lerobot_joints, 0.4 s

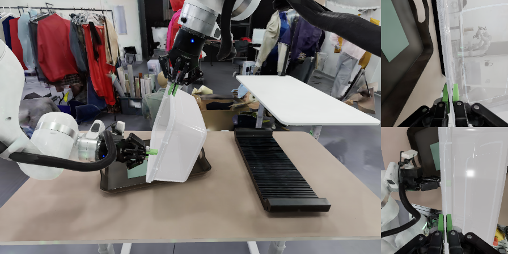R joints 21 6 19 -89 15 106 34, 459 44 473, -2 34 -94, 8 -94 -34, 7. L joints -25 7 17 -141 -96 103 60, 455 110 259, 8 -99 -15, 1 -15 99, 9. Camera -128 7 662, 89 -3 -46, -2 -100 2
{"right_j1.pos": 20.6, "right_j2.pos": 5.9, "right_j3.pos": 19.3, "right_j4.pos": -89.2, "right_j5.pos": 14.8, "right_j6.pos": 106.4, "right_j7.pos": 34.2, "right_grip.pos": 8, "left_j1.pos": -24.5, "left_j2.pos": 6.5, "left_j3.pos": 17.4, "left_j4.pos": -141.5, "left_j5.pos": -96.1, "left_j6.pos": 102.7, "left_j7.pos": 59.8, "left_grip.pos": 10}

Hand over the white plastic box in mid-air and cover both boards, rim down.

{"right_j1.pos": 20.6, "right_j2.pos": 5.9, "right_j3.pos": 19.3, "right_j4.pos": -89.2, "right_j5.pos": 14.7, "right_j6.pos": 106.4, "right_j7.pos": 34.2, "right_grip.pos": 0, "left_j1.pos": -24.5, "left_j2.pos": 6.5, "left_j3.pos": 17.4, "left_j4.pos": -141.4, "left_j5.pos": -96.2, "left_j6.pos": 102.5, "left_j7.pos": 59.8, "left_grip.pos": 0}
